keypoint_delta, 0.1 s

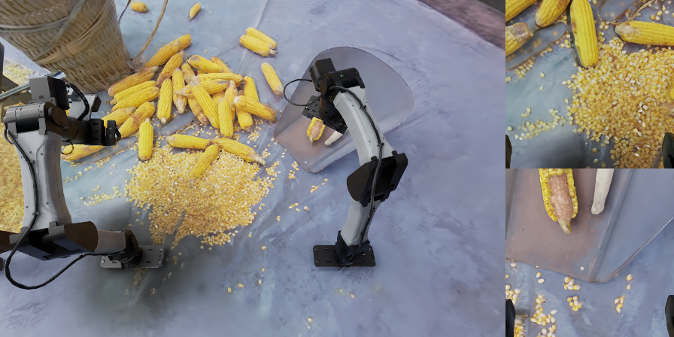R 249 719 550, 19 95 26, 84 -2 -55, 97. L -424 651 443, 1 89 46, 100 -1 0, 97. Camera 972, 1 89 46, 100 -1 0

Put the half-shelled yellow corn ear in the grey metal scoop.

R500500500495500504504500500 L500500500505499500496499501
